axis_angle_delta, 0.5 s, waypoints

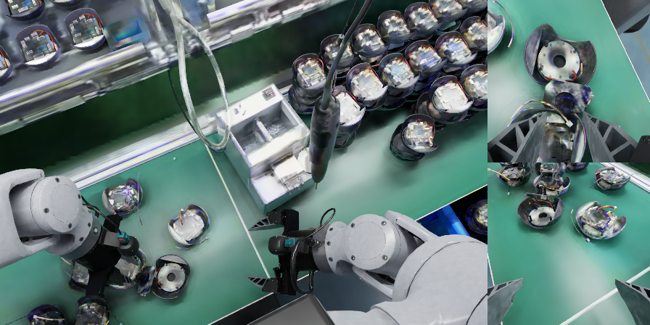R 175 -71 70, 38 64 -67, 86 -51 1, 82. L 241 148 53, -35 -17 -92, -86 44 25, 33. Camera 94 -15 802, 32 -15 -94, -43 -90 0

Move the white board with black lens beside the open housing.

right position: 0.0 0.0 0.0; rotation: 0.77 0.60 0.24 0.4
left position: -0.7 -0.5 -1.7; rotation: 0.39 -0.32 -0.86 0.1; gripper: 3.3
